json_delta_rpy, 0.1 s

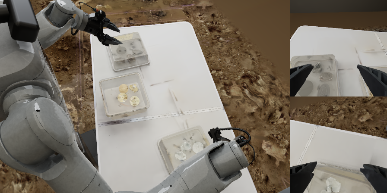R 516 -300 115, 46 34 -82, 8 -93 -35, 79. L 352 298 209, 77 -25 -59, -27 -96 5, 79. Camera 118 -476 976, 23 48 -85, 90 -43 0

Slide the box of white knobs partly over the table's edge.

{"right": {"position": {"x": 11.3, "y": 2.8, "z": -16.0}, "rotation": {"roll": -3.5, "pitch": 2.8, "yaw": -1.7}}}
